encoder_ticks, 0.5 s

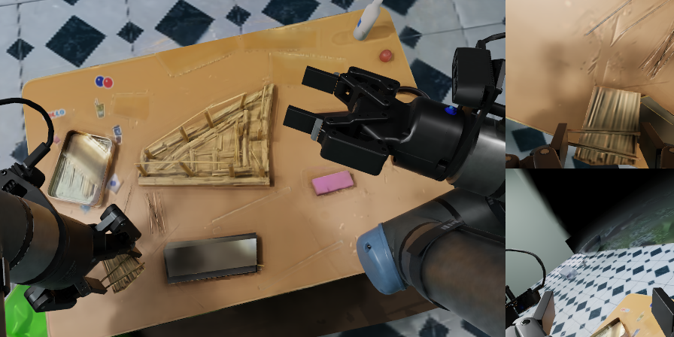R joints -76 -125 -122 67 135 31, 553 -107 249, 52 86 0, 73 -44 -53, 77. L joints -87 -95 -122 -59 78 -31, 432 140 87, -9 -22 -97, 57 -81 13, 57. Camera 344 -20 722, 28 -5 -96, -18 -98 0
1188,625,657,2815,3578,2401,77,1063,969,662,1371,2932,1693,57

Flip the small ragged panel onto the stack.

1192,632,658,2808,3571,2555,78,1114,829,896,1021,2655,1926,46
